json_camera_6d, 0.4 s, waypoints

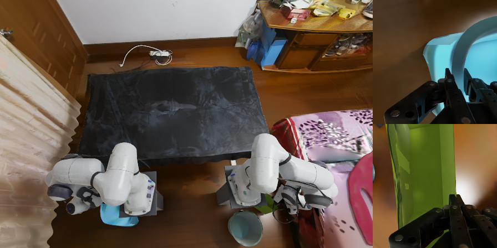R 695 589 1482, -23 27 93, 62 -70 36, 2. L -649 583 1470, 17 18 97, 96 17 -20, 17. Camera 1842, 0 -46 -89
{"right": {"position": [0.695, 0.589, 1.482], "rotation": [-0.754, -0.657, 0.004, 0.615, -0.704, 0.355], "gripper": 0.002}, "left": {"position": [-0.649, 0.583, 1.470], "rotation": [0.203, -0.968, 0.145, 0.964, 0.172, -0.202], "gripper": 0.017}}

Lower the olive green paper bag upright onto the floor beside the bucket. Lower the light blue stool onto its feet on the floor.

{"right": {"position": [0.695, 0.588, 1.480], "rotation": [-0.749, -0.663, -0.017, 0.613, -0.702, 0.363], "gripper": 0.000}, "left": {"position": [-0.650, 0.584, 1.468], "rotation": [0.201, -0.968, 0.149, 0.965, 0.169, -0.202], "gripper": 0.000}}
